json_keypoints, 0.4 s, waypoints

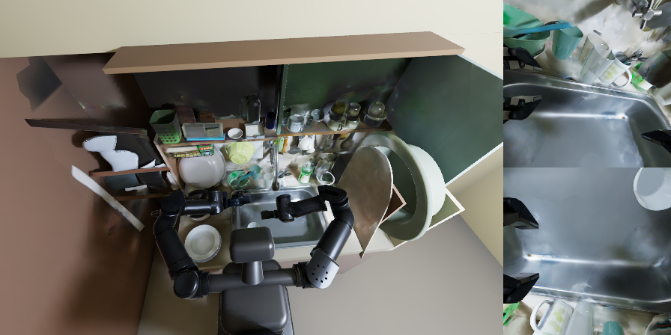R 436 -215 192, 54 -10 -83, 84 7 54, 62. L 541 3 214, 58 -54 -61, -79 -17 -59, 34. Camera -126 0 1343, 63 -3 -78, -7 -100 -1
{"right": {"points": [370.9, -202.7, 291.8, 401.7, -217.4, 169.7, 470.3, -212.0, 213.7]}, "left": {"points": [471.8, 67.7, 287.6, 519.8, -2.0, 198.4, 562.2, 7.0, 230.4]}}

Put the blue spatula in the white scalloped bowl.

{"right": {"points": [371.0, -202.7, 291.9, 401.3, -217.4, 169.5, 470.7, -212.0, 213.9]}, "left": {"points": [591.9, 3.5, 303.2, 676.8, -55.0, 236.2, 705.4, -36.6, 278.1]}}
